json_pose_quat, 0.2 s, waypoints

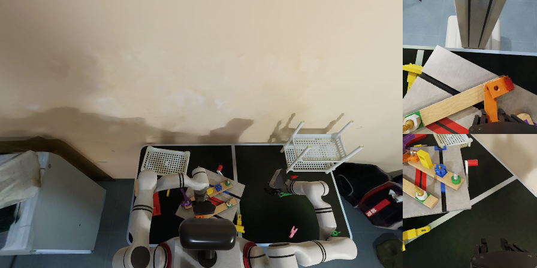R 344 -333 152, 30 33 -90, 84 -53 9, 31. L 242 25 114, -16 -1 -99, -7 100 0, 27. Camera -12 21 1329, 50 0 -87, 0 -100 0
{"right": {"position": [0.344, -0.333, 0.152], "rotation": [0.071, -0.848, -0.479, -0.216], "gripper": 0.031}, "left": {"position": [0.242, 0.025, 0.114], "rotation": [0.082, 0.035, -0.996, 0.001], "gripper": 0.027}}

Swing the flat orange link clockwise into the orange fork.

{"right": {"gripper": 0.032}, "left": {"position": [0.242, 0.032, 0.114], "rotation": [0.082, -0.011, -0.997, -0.002], "gripper": 0.026}}
